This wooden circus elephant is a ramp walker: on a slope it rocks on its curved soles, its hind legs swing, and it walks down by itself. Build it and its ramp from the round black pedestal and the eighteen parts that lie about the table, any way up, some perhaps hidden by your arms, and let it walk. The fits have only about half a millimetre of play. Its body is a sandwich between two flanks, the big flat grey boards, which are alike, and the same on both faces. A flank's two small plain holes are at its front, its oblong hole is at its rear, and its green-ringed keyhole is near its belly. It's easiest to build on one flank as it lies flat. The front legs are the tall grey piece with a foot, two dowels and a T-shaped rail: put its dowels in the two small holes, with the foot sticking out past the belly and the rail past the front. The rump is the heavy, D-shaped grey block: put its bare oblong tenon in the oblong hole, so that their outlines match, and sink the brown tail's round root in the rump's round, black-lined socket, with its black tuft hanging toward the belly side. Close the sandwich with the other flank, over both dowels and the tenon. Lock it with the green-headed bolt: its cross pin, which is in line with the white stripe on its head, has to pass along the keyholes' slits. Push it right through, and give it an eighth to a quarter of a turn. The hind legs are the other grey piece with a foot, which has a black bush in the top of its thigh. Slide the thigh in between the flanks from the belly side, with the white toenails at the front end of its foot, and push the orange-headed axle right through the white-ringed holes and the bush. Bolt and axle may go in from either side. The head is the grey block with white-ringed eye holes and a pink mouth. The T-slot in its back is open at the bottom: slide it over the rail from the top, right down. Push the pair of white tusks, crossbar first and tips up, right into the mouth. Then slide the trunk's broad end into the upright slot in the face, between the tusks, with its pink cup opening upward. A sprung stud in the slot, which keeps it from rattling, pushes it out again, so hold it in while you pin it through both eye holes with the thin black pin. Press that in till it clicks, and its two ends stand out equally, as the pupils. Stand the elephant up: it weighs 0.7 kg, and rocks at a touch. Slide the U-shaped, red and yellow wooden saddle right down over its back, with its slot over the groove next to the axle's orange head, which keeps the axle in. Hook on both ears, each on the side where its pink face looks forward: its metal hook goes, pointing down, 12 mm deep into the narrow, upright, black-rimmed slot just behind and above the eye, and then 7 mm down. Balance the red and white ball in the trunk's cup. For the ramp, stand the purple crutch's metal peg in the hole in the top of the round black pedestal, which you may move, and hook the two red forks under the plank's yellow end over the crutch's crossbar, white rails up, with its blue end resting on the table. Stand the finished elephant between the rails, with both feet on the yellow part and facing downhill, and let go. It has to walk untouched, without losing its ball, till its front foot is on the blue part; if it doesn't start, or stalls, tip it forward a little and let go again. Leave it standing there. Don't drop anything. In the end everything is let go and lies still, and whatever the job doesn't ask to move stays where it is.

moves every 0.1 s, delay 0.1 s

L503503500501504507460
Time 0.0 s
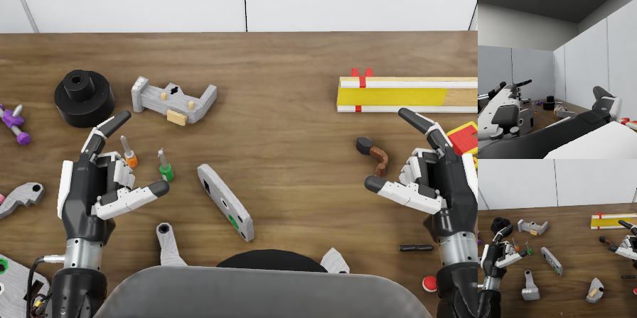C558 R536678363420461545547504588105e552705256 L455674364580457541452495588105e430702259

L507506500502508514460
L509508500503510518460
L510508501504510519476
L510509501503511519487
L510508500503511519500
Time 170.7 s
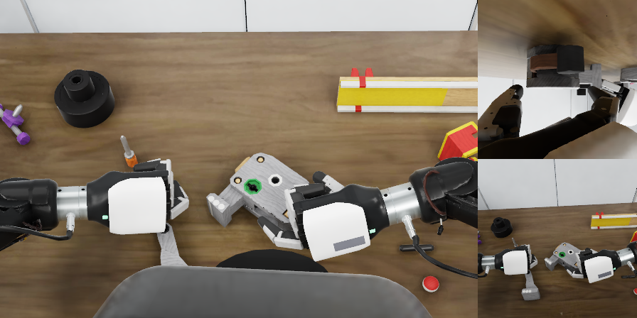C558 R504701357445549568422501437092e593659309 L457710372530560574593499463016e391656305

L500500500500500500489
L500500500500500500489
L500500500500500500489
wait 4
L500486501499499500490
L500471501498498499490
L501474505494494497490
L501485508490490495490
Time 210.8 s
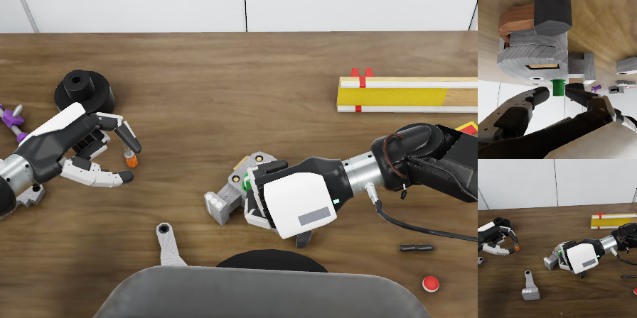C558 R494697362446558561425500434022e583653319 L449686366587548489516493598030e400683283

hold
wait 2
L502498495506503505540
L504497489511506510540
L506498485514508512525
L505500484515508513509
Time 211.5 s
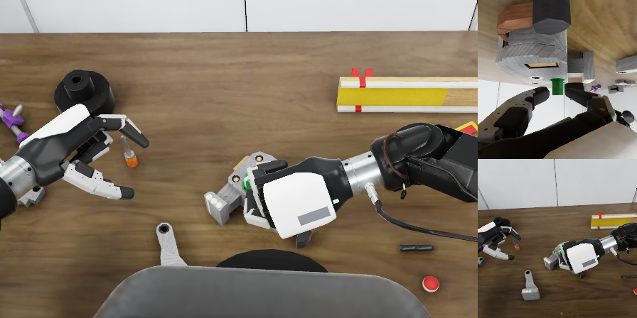C558 R493697362446558561425499434022e583653319 L451686364582556490522485596064e399683282

L505502484515508513506
L506503483514508513500
L506504484514508513500
L506504483514509513500
L506504483514509513500
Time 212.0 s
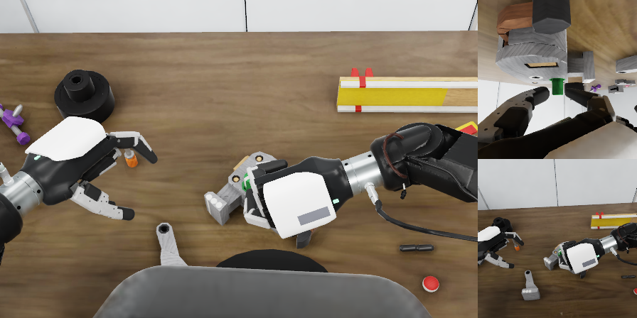C558 R493697362446558561425499434022e583653319 L453687356565576498541467585067e396683276

L506504483514508513500
L506504483514508513500
L507504483514509513500e486491487
L506505483514509512500e483488487
L506507482513509513500
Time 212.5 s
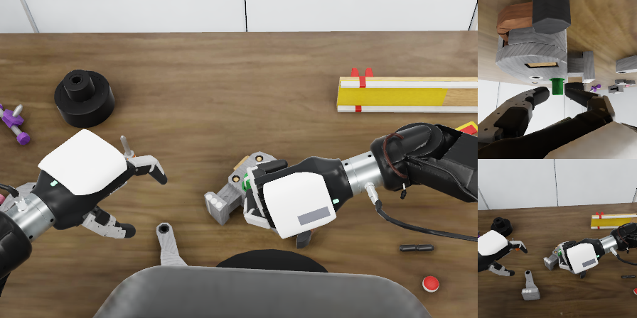C558 R493697362446558561425499434022e583653319 L455689350548587513559457569067e392682271

L506508481513509513500
L507507481513509513500e485488488
L507506481513509512500e482484489
L506508481513509513500
L507509481513508513500
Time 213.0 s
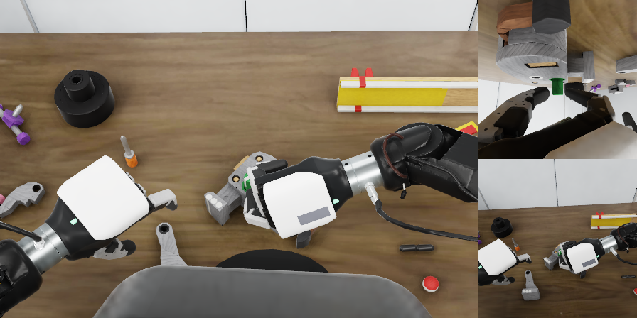C558 R493697362446558561425499434022e583653319 L456692343530591530576458549068e386677266

L508508480513509512500e489489491
L509507480512510511500e486486493
L507509481512509513500
L507510482513508513500
L508509480512509511500e491490493
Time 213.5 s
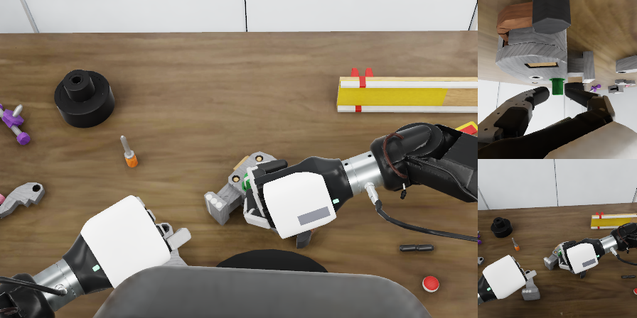C558 R493697362446558561425499434022e583653319 L458695337514585550590468529068e382674262

L509510479512509511500e489487496
L507511480512509512500
L508511480512509512500
L508512480512509512500
L508513481511509511500e495494498
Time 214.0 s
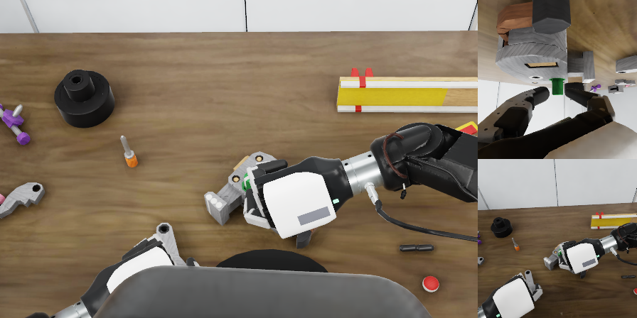C558 R493697362446558561425499434022e583653319 L460699330505572569598484510068e380672258

L508513482509508510500e494492501
L506509485506506507500
L505508493504504504500
L503507499503503502500
L502509500502502502500e499498507
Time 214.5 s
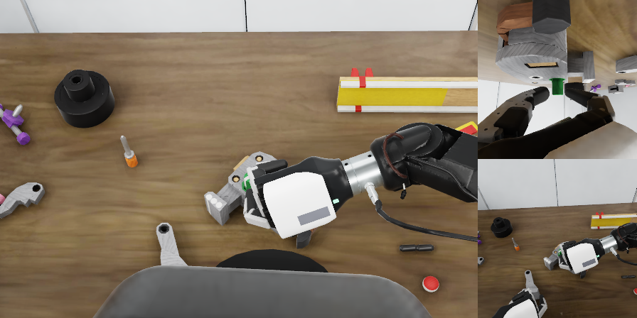C558 R493697362446558561425499434022e583653319 L462703325503565576600494500068e379671258

L501509501502501502500e499498508
L502508501503502503500
L500508503503502503500
L501506502
L501503500
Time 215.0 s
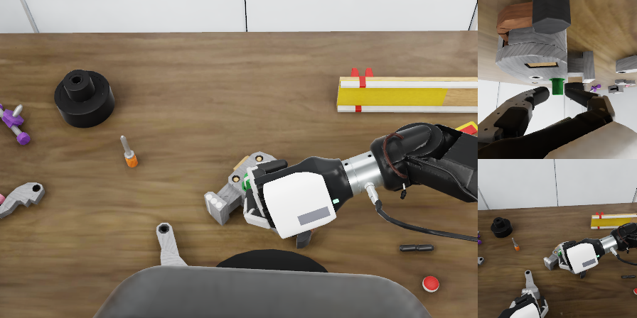C558 R493697362446558561425499434022e583653319 L463708325502562579600498498068e380671259

L502500500
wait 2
L501503503
L501506507
L500506508
L500505508
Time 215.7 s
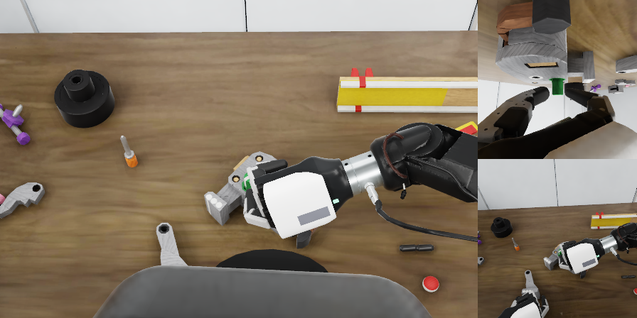C558 R493697362446558561425499434022e583653319 L463709327503561579600498498068e381672260

L501503505
L501504505
L501504506
L500505507
L500503504
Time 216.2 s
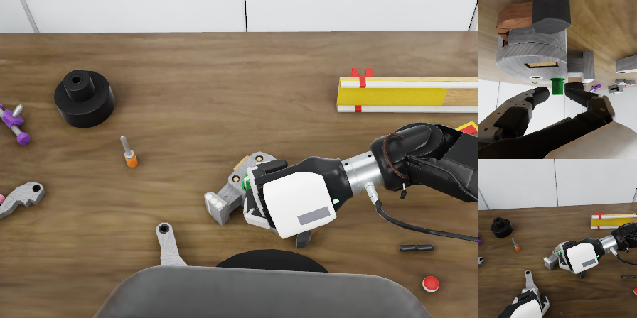C558 R493697362446558561425499434022e583653319 L463712330503561579600498497068e382673262

L501501502500500500485
L501500500500500500485
L501499500500500500495
hold
hold
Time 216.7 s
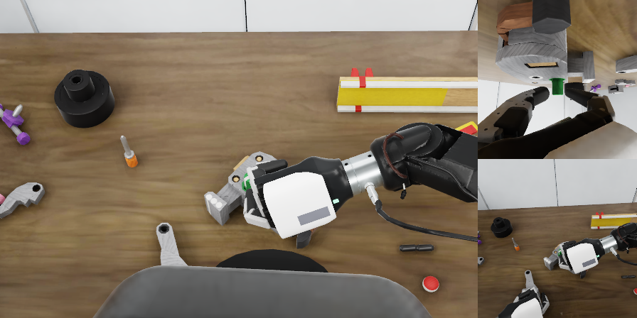C558 R493697362446558561425499434022e583653319 L463712330503561579600498498061e382673262

hold
L500500500499500500490
L500500500499500500490
hold
hold
hold
